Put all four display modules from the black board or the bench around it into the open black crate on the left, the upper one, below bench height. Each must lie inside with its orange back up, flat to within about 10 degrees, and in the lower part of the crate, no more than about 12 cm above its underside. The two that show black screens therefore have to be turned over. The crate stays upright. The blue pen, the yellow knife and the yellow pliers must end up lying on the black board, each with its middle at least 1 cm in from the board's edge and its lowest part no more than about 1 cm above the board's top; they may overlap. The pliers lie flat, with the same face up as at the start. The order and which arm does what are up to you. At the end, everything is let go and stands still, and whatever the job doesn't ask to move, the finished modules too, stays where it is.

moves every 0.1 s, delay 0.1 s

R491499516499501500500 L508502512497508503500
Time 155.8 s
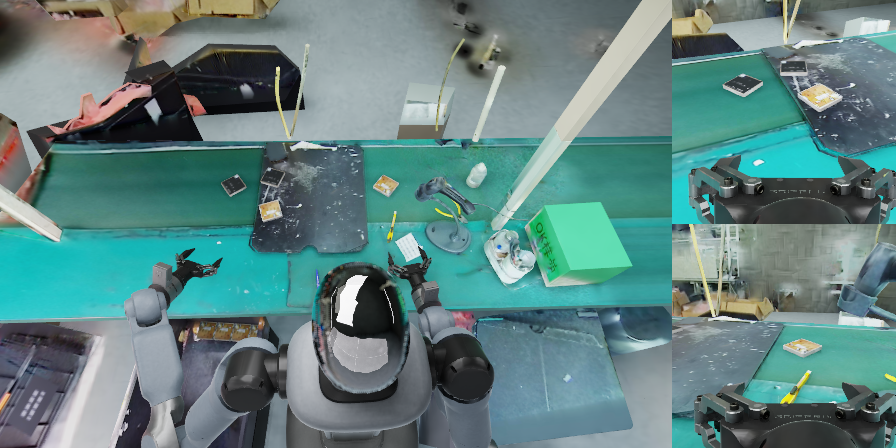C560 R552783386480529594598501520103e576759227 L386778381526556579595502468104e397750240

R482499532497502500500 L517504523493515507500
R473495546497503500500e503534556 L520504533491520510500
R470496552496504499500e504533567 L523507535490522510500
R467496555496503499500 L521507537490522510500e455444571
R467497557496504500500 L521507537489522510500e471454578
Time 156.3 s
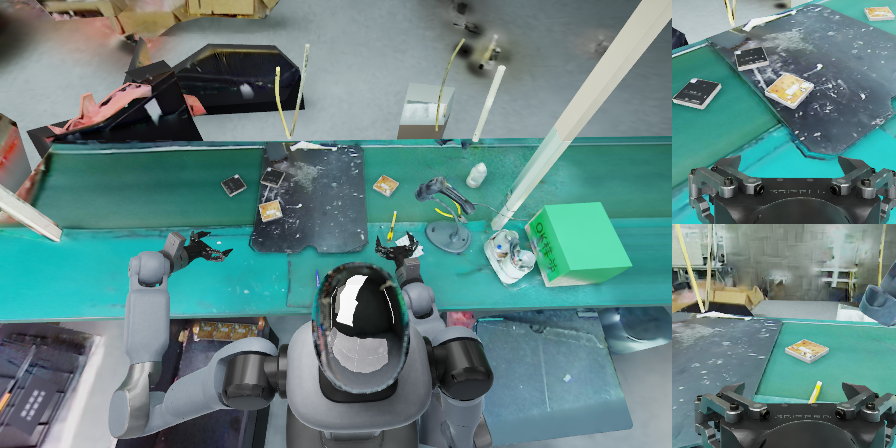C560 R542783404487536593599501514103e573771249 L397780395540570560579507439104e380737261

R472501558494508501500e468520576 L517508537489522511500
R476505559493512501500e475511581 L521505541490523511500
R484510558492517501500 L525502547490524510500e525497598
R490515556490520502500 L528501550491522509500
R497520547489522503500e493486584 L525508551493516508500
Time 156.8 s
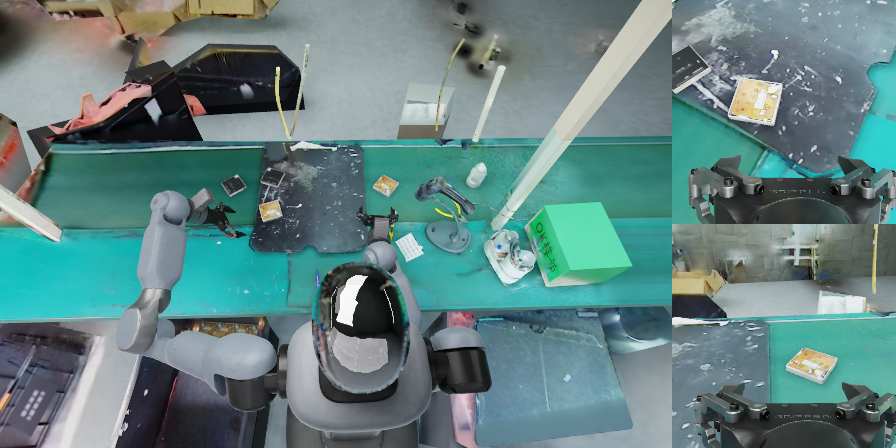C560 R531785432507547588599503490103e557777286 L409785414544586525544504410104e379727303

R508517542491523501500e504478582 L529513552494511505500
R512520536491523500500 L524515543496505502500e541482557
R513520534491523500500 L519514536e533482540
R510518529492520501500e500460568 L503510519
R511514526493517500500e501456561 L501504506
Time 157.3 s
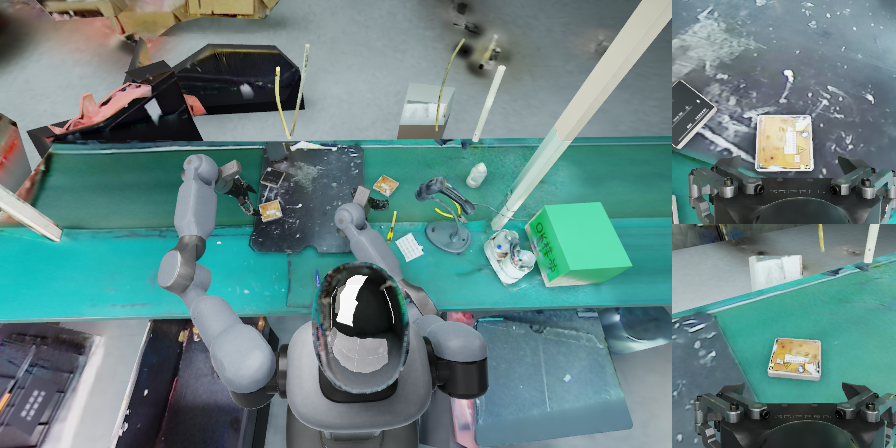C560 R533794450538561569586504450103e553766323 L422790435541590513530500405104e397721335

R511507515496510499500 L496500501
R508501506498503498500 L498500500
R501503499
hold
hold
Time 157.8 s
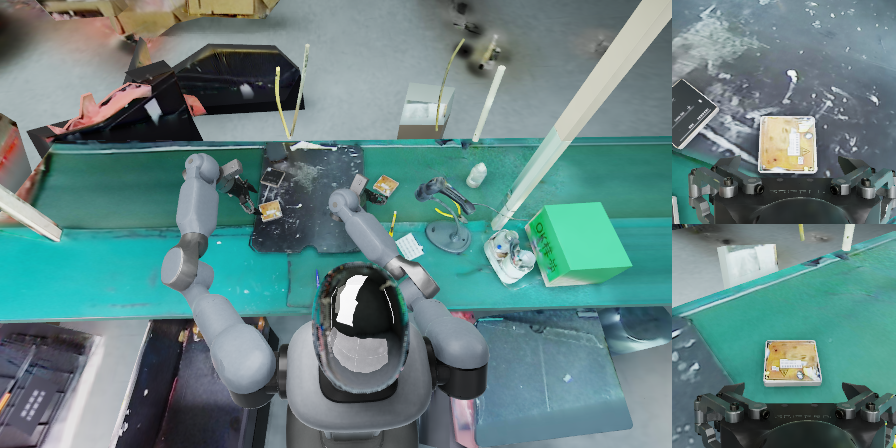C560 R536797455546565561580501440103e553756337 L422791436541590513531500405104e399721337

hold
R507507508 L506511502
R515514517 L513523503
R521518519500500499500 L517529502
R522518518e512488512 L514528501
R517516513e511489511 L508522501
R514512511 L506519500e505500503
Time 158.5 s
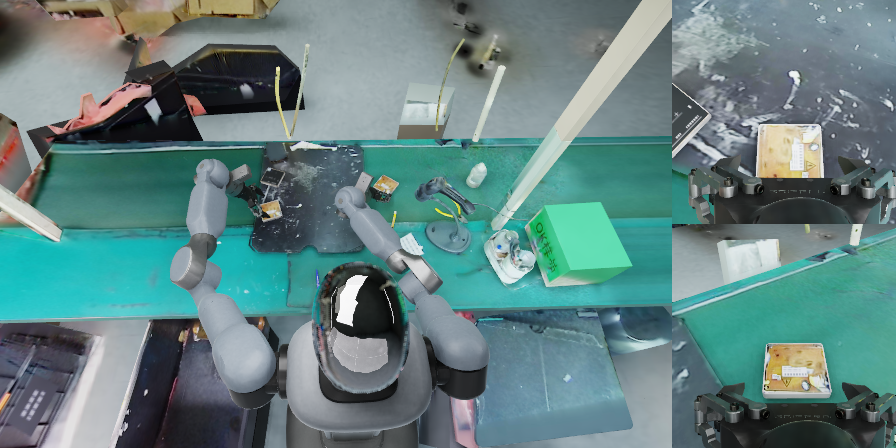C560 R541804463545565562581501441103e555752341 L428801438541590514531500405104e403724338

R508512507 L504516500e503497503
R506512505 L501514501
R503508503500500500490e505495505 L501508501500500501489
R502504502500500500490e508494505 L501504501500500501489
R504499502501500499464 L501502500500500500464
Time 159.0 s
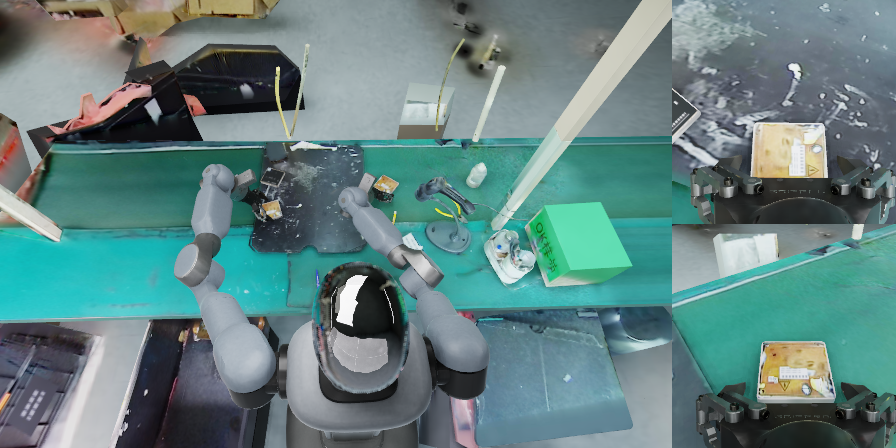C560 R544809466545565561581501441099e555749344 L429807438541590513531500405099e405724339

R503499501501500500470 L501501500500500500469
R501500500500500500479 L501501500500500500479
R501501500500500500486 L501501500500500500486
R501501500500500500486 L501501500500500500486
R500500500500500500486 L501501500500500500486
hold
R499482492500499500490 L500483489
R497465484 L500466479500499500490
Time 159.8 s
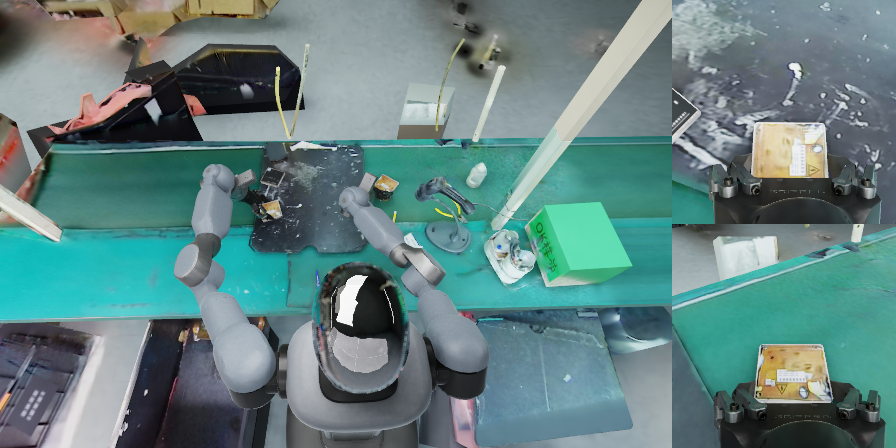C560 R545808466545565561581500441080e558749344 L429807437540591513531500405080e402724337

R479457477504492498490 L488463464502494499490
R462460470506485495490 L481471453503489498490
R447477465507478492490 L468486443503485499490
R440485468508476491490 L469491444504484498490e451489421
R438493466507475491490 L467495442504484498490e459480421
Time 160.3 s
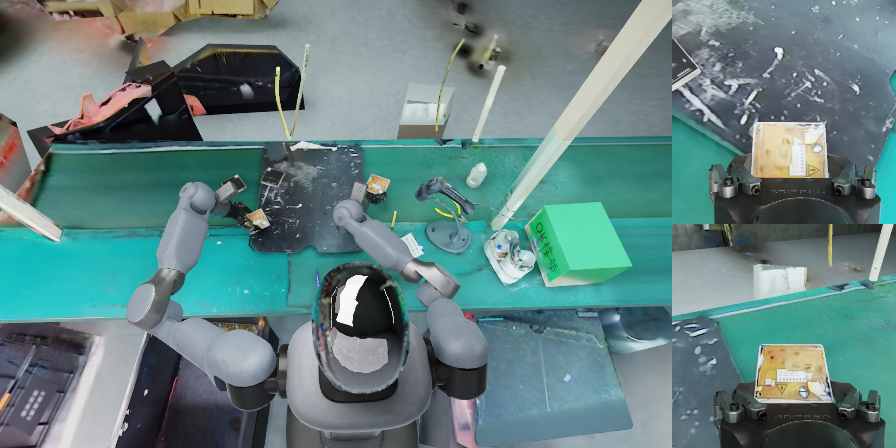C560 R531792452536555575591495459080e569756336 L417795417538589525552502414080e380722309

R438492467507475491490 L465496442503484499490
R440492466507476491490 L465496442503483499490
R439492466507476491490 L465497442502483499490
R439493466507475490490 L464499441502484499490
R441493466507475490490e509501495 L463500442502483499490
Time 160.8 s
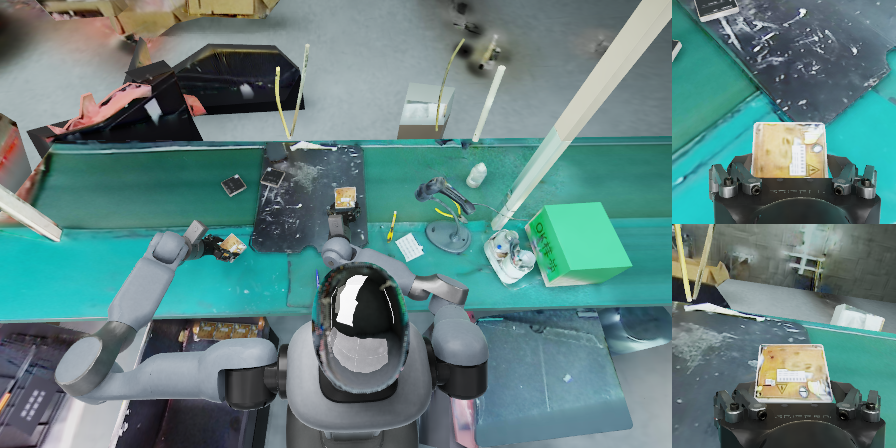C560 R501788436507540591598481500080e576759330 L398792389530585543577505437080e366699273

R441492466507476491490e507498499 L461502439501482499490
R442493466507477491490 L462503438501482499490
R441493467507476490490 L461501439501482499490
R442491468508476490490 L462498442502482498490e520453495
R442490468508476490490 L461496444503481498490e518462496
